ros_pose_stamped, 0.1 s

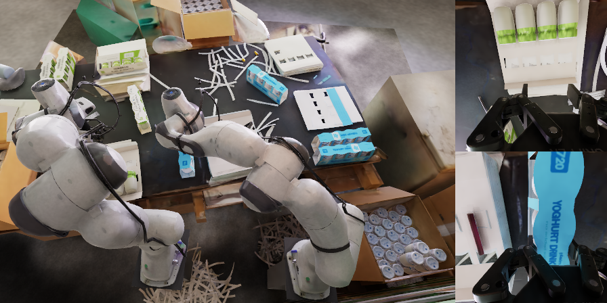R 428 268 137, -1 -1 -100, -21 98 -1, 54. L 349 631 230, 0 0 -100, -21 98 0, 65. Camera -172 43 1151, 50 2 -87, 7 -100 2
right_pose: {position: {x: 0.4279, y: 0.2681, z: 0.1373}, orientation: {x: 0.106, y: -0.994, z: 0.005, w: 0.003}}
right_gripper: {position: 0.0537}
left_pose: {position: {x: 0.3486, y: 0.6313, z: 0.2297}, orientation: {x: -0.107, y: 0.994, z: -0.002, w: 0.000}}
left_gripper: {position: 0.0655}

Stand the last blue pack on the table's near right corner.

right_pose: {position: {x: 0.4283, y: 0.2693, z: 0.1491}, orientation: {x: 0.106, y: -0.994, z: 0.003, w: 0.003}}
right_gripper: {position: 0.0145}
left_pose: {position: {x: 0.3485, y: 0.6313, z: 0.2299}, orientation: {x: -0.107, y: 0.994, z: -0.002, w: 0.000}}
left_gripper: {position: 0.0646}
